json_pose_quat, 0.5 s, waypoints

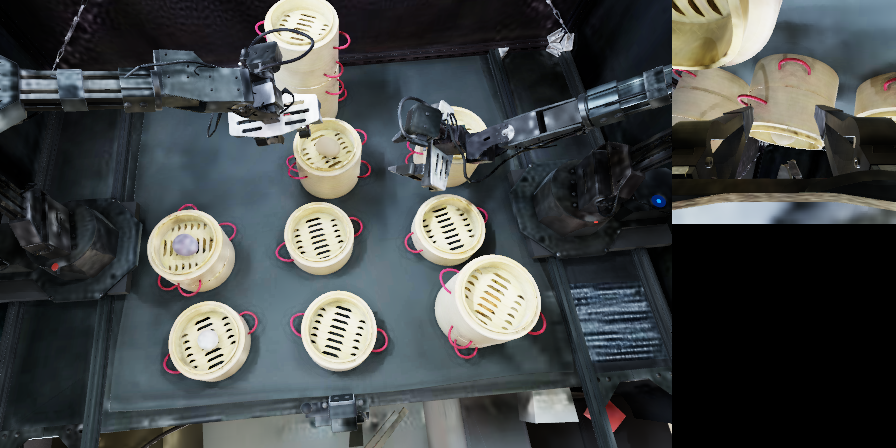R 107 -138 106, 32 69 -65, -95 26 -19, 50. L 143 49 139, 30 -23 -92, 5 97 -23, 37. Camera -290 -3 778, 37 -2 -93, -8 -100 -2
{"right": {"position": [0.107, -0.138, 0.106], "rotation": [0.379, -0.583, 0.695, 0.179], "gripper": 0.050}, "left": {"position": [0.143, 0.049, 0.139], "rotation": [0.155, 0.005, 0.981, -0.118], "gripper": 0.037}}

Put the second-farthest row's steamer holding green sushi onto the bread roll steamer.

{"right": {"position": [0.132, -0.220, 0.155], "rotation": [0.445, -0.357, 0.805, 0.164]}, "left": {"position": [0.172, 0.071, 0.108], "rotation": [0.309, 0.387, 0.843, -0.212], "gripper": 0.038}}
